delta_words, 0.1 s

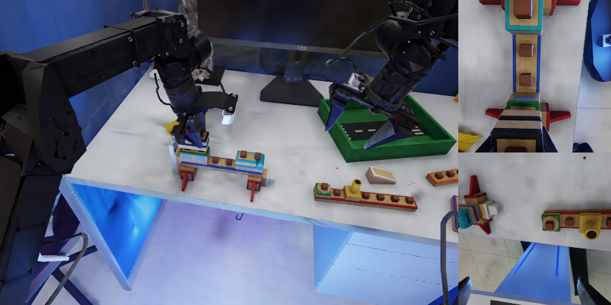R 239 357 411, -31 95 1, 92 30 -23, 85. L -53 421 464, 26 97 -3, -16 1 -99, 31. Camera 536, 2 71 71, 100 -3 0

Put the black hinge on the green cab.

R right 0 tipaway 0 open 1 L right 1 down 6 tipnear 1 close 31
